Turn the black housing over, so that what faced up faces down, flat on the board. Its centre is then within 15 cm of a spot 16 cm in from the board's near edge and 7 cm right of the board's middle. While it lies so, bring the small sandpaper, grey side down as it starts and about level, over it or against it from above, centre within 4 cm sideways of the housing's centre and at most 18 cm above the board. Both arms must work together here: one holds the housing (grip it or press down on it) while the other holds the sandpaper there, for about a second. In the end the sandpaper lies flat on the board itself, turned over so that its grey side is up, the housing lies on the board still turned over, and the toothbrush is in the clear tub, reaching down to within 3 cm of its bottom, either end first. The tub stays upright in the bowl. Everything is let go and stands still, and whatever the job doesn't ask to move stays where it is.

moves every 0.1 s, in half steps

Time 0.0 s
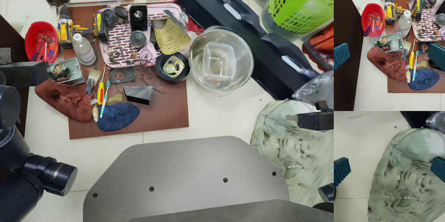C576 R635678289498596527599499513092e661656232 L419651313492583555599501512092e430649244

R500500500500500500468 L500500500500500500460
R500500502500502500468 L504502498498502500460
R500500500500502500486e518492500 L504502498498502500460
Re520492498 L504502498500500500468
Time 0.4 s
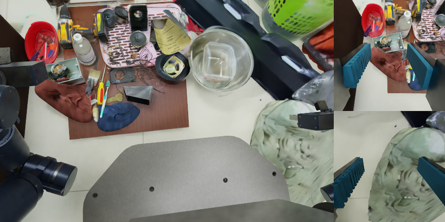C576 R635678289499596526599498512061e662655233 L419650313492583555599501512036e430649244

L504502498500500500483
L502502498500502500495
hold
hold
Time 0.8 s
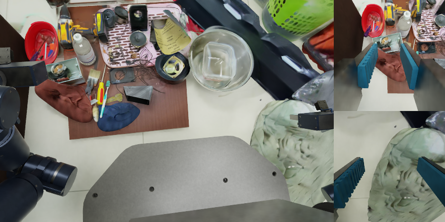C576 R635678289498596527599498512060e663655233 L420650313492583555599501512026e429649244

hold
L506504505e500500500
L516518516496504502500e498500500
L533538530492510503500e492502497
L548558537489514505500e491506493
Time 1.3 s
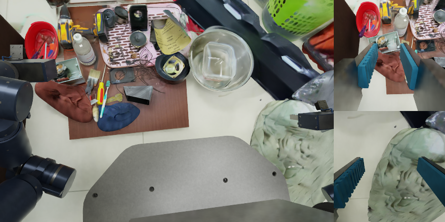C576 R635678289498596527599498512060e663655233 L425656317494585552600503507026e429649244

L562580537485516504500e489508491
L571604530482516502500e487508489
L577626516478516500500e485510486
L574644500476514499500e485510486
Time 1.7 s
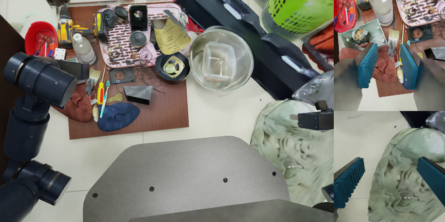C576 R635678289498596527599498512060e663655233 L441680323498592539600504495026e426651241

L569654479474512499500e486510484
L558656462474508497500e486508484
L546648449476506497500e488508485
L533634441476502499500e489506489
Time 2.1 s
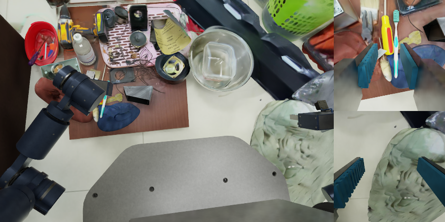C576 R635678289498596527599498512060e663655233 L453714315501598521599501489026e423653238

L520610444480500500500e491504491
L511580455486500500500e493504491
L503546472492498499500e497502494
L501516490e498502496
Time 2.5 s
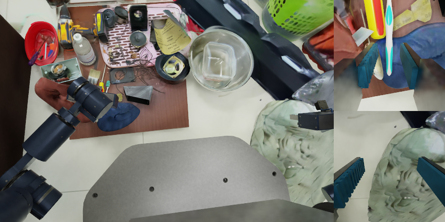C576 R635678289498596527599498512060e663655233 L455728307501599511599500489026e422654237

L500504498
hold
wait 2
L500518500e496498504
L500552498e487494507
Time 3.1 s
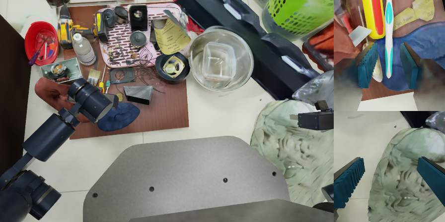C576 R635678289498596527599498512060e663655233 L455732306501599511599500489026e421654237

L496556498e487494509
L496526500e493496505
hold
L500516498
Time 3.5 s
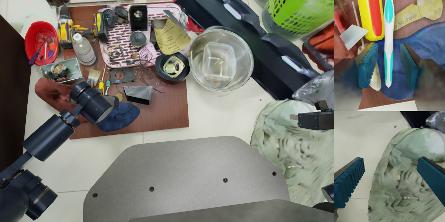C576 R635678289498596527599498512060e663655233 L455736306502599512599500490026e420653237

L500516498
hold
L505514494
L505514492
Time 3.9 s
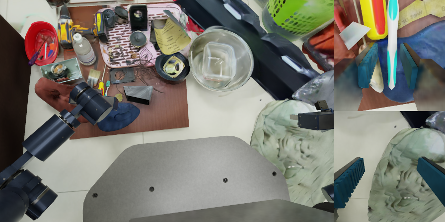C576 R635678289498596527599498512060e663655233 L454737306501599511600500490026e420653237

L504506496
L504506498
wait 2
L502502500
L500504500
L502506500
L502508500
L502508500
L502508500
L504506500
L504508500
L504508500
L502508500
L502508500
L502508500
L504508500
L504508500
L504508500
L502508500
L502508500
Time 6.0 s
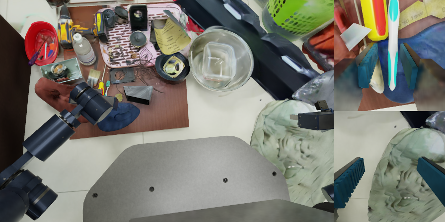C576 R635678289498596527599498512060e663655233 L454737306501599512600500490026e420653237

L502506500500500500475
L502506502500500500475
L500500500500500500492
L500500500500500500500
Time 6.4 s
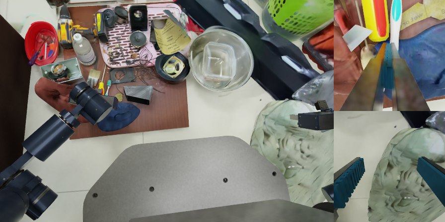C576 R635678289498596527599498512060e663655233 L453737307500599512600501490000e420653237

L504510496
L502504498
hold
hold
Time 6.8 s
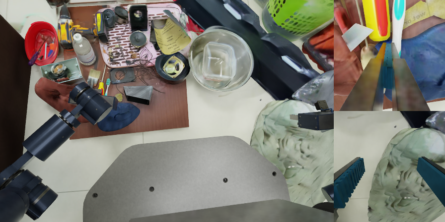C576 R635678289498596527599498512060e663655233 L453737307500599512600501490000e420653237

L502488500
L502478500
L500486500500500500521
L502496498500500500521
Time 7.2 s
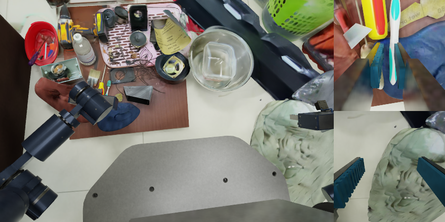C576 R635678289498596527599498512060e663655233 L454735306501599511599500490017e420653237

L504500498500500500509
L504500498
L504500498
L504500496
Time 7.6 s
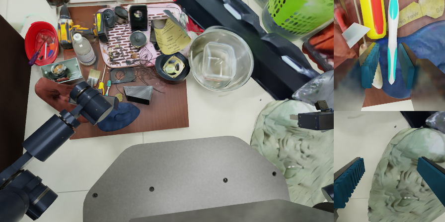C576 R635678289498596527599498512060e663655233 L455735306501599511599500490022e420653237

L504500496
L502500498
L502498498
hold
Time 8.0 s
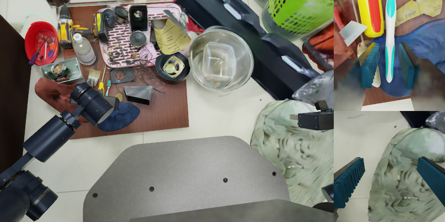C576 R635678289498596527599498512060e663655233 L455735305501599511599500490022e420653237

hold
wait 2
L502504500
L502506500
L500504500
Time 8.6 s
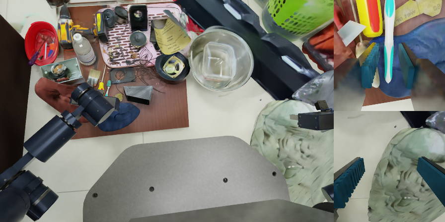C576 R635678289498596527599498512060e663655233 L456735305501599511599500490022e420653237

L500504502
L502504502
L502504500
L500504500
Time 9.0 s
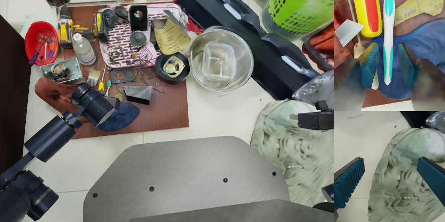C576 R635678289498596527599498512060e663655233 L456736305501599511600500490022e421653237

L500506500
L500504500
L500504502
L502504502
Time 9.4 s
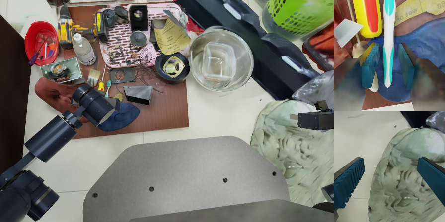C576 R635678289498596527599498512060e663655233 L456737305501599511600500490022e421654237

L502504500
hold
hold
hold
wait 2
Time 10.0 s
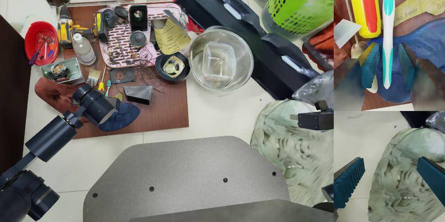C576 R635678289498596527599498512060e663655233 L456738305501599511600500490022e421654237

L500502500500500500478
L500502500500500500478
L500502500500500500490
L500502500500500500490
L500500500500500500490
hold
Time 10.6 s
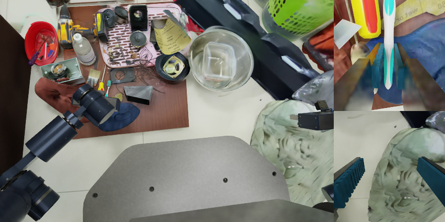C576 R635678289498596527599498512060e663655233 L456738306501599511600500490011e421653237

L517474514503506488490e492498501
L544420539509518469490e474492503
L546408543512520467490e471490505
L520454522506508485490e486494502
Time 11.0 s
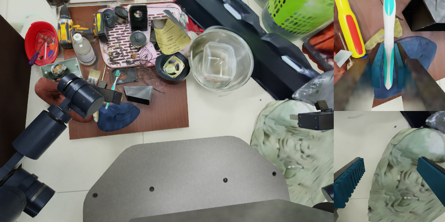C576 R635678289498596527599498512060e663655233 L464724312520597517596484479011e417652238

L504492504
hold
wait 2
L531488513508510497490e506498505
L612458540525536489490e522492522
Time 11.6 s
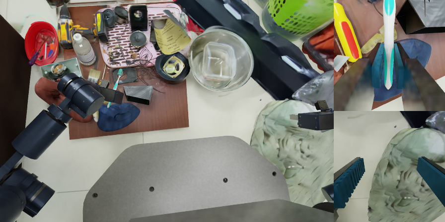C576 R635678289498596527599498512060e663655233 L470722314524595519594483470011e419651239

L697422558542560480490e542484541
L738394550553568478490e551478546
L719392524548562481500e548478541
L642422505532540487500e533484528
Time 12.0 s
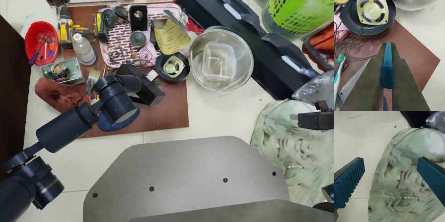C576 R635678289498596527599498512060e663655233 L515702322549580533567489427000e427648247

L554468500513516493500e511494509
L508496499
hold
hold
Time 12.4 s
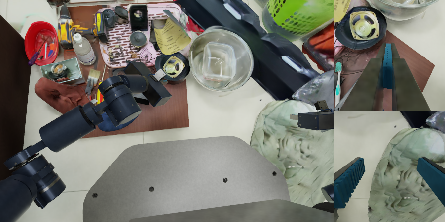C576 R635678289498596527599498512060e663655233 L519699322552578534564491424000e429647248

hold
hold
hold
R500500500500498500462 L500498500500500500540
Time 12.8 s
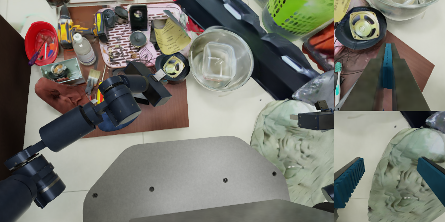C576 R635678289498596527599498512050e663655233 L519699322552578534564491424008e429647248

R500498500500500500462 L500498500500500500540
R500500500500500500480 L500500500500500500540e515510488
Re516492498 L500500500500500500540e515510488
Re516492500 L502500498500498500540
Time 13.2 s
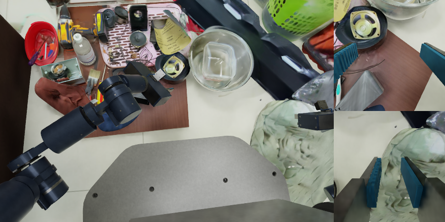C576 R635678289498596527599499512022e665654233 L519700322552579534564491424081e430648247

L500500500500500500520
hold
hold
hold
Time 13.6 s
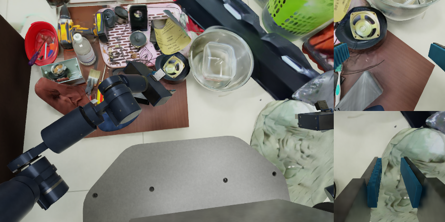C576 R635678289498596527599498512021e665654233 L519699323552578534564491424093e430648247

hold
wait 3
L498504500500502502500e502500502
L494518499499508506500e501496506
L488534499501516510500e501490512
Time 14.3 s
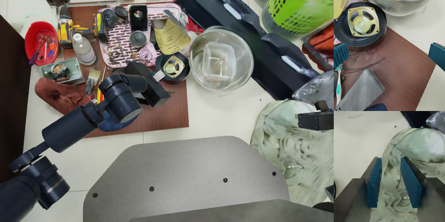C576 R635678289498596527599498512021e665654233 L518703322551580531560493421093e431648247

L480542496500522514500e500486516
L474550495498526516500e502484520
L470554495498528516500e504480523
L466552494498528516500e503478525
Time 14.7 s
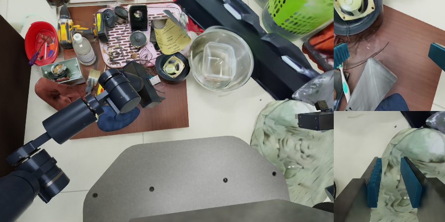C576 R635678289498596527599498512021e665654233 L511714321546587521543499410093e431644252

L462548494497528514500e503478525
L464542496497528512500e504478523
L466534496497524508500e504480521
L470526497497520506500e500484516
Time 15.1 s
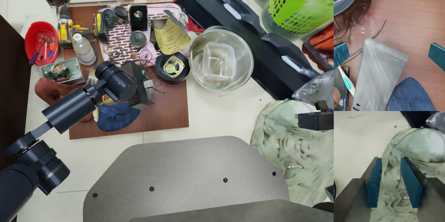C576 R635678289498596527599498512021e665654233 L504723319541591510523500403093e432640256

L478518498500514504500e501486512
L488508499500506502500e499494506
L496502500e502496502
hold
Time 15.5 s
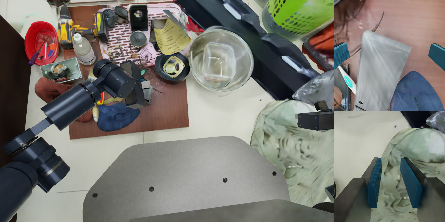C576 R635678289498596527599498512021e665654233 L502725319541591508518500402093e432638257

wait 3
L506512505500502496500e510498501
L513540509503504492500e526500501
L517556506503502488500e536500498
L514546502503500490500e528500497
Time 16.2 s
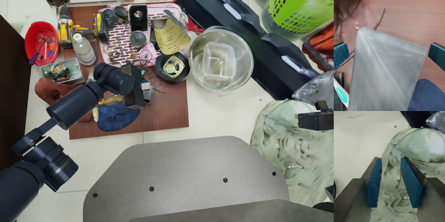C576 R635678289498596527599498512021e665654233 L503733321546589509516501401093e436638257

L506518499e512500499
hold
hold
hold
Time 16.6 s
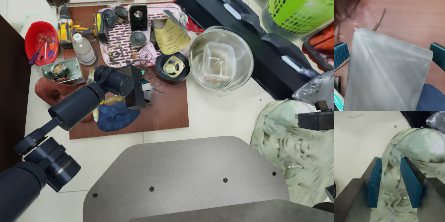C576 R635678289498596527599498512021e665654233 L504734321547588509516502401093e438638257

hold
L500500500500500500460
L500500500500500500460
L500500500500500500460
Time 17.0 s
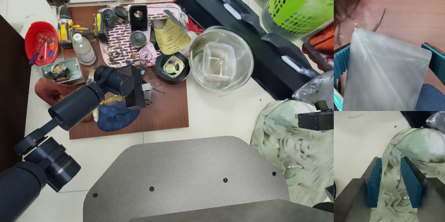C576 R635678289498596527599498512021e665654233 L504734321547588509516502401073e438638257

L500500500500500500460
L500500500500500500460
L500500500500500500460
L506460523495486489490e489492507
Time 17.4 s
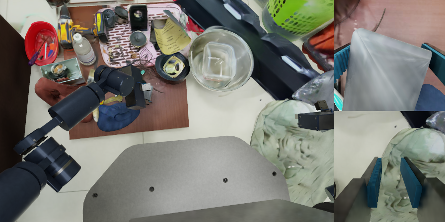C576 R635678289498596527599498512021e665654233 L505733321548587509518500402073e436637258

L515366570482460466490e460478518
L512286598476448447490e439466526
L502312577485462456490e446474516
L495422532494488483490e479488508
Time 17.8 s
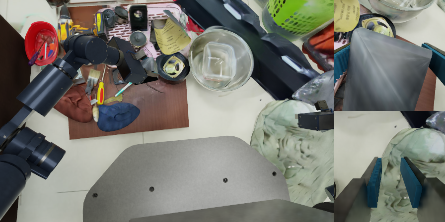C576 R635678289498596527599498512021e665654233 L506698337568571516543479412073e427633261

L497488506
hold
hold
hold
L506496503496494496490e500504496
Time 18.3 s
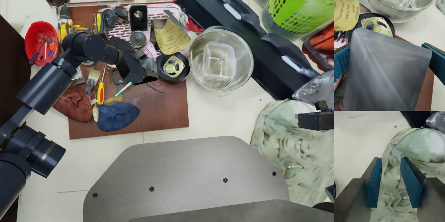C576 R635678289498596527599498512021e665654233 L506698337569571515543477413073e427633261

L515486510482476480490e505506494
L526474523462456462490e511508493
L532464536446440446490e519508494
L533454546433430432490e521512490
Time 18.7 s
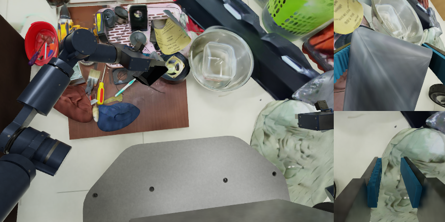C576 R635678289498596527599498512021e665654233 L512691343583551524555436447073e430634260

L526454555422426421490e527512489
L514458560416426417490e530512487
L500468560416430417490e528514485
L490486553422438421490e530510487
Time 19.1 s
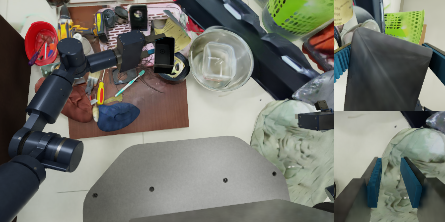C576 R635678289498596527599498512021e665654233 L513683356585519550508403523073e436637257

L488500541431450430490e527506491
L487506527448464446490e523500494
L492504515469480469490e514498498
L498504504491494489490e504494504
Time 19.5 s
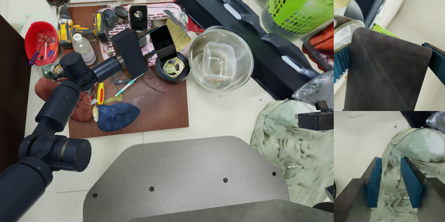C576 R635678289498596527599498512021e665654233 L511685361576510564468420551073e440639255

hold
L500496502
hold
Le503508494
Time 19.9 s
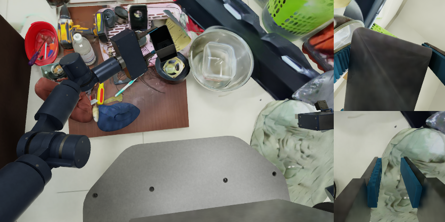C576 R635678289498596527599498512021e665654233 L511685361576510564467420551073e440637256

Le503508492
Le501508492
Le501510492
Le501510492
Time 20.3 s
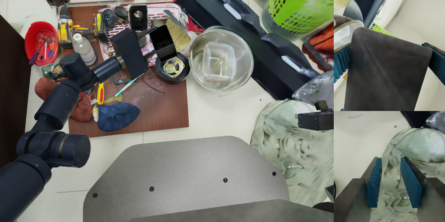C576 R635678289498596527599498512021e665654233 L511685361576510564467420551073e440637256

Le503510490
R493500505502502502500e498500502
R472504519501502508500e495500508
R442508534502504516500e490500519
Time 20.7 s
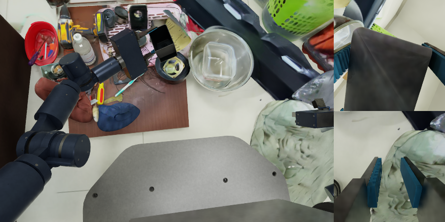C576 R631679292494596528599503511021e664654234 L511685361576510564467420551073e440637256

R414508549504508523500e483500526
R393508559503508526500e476500536
R373504563503510532500e474498539
R356502565500514538500e471496543
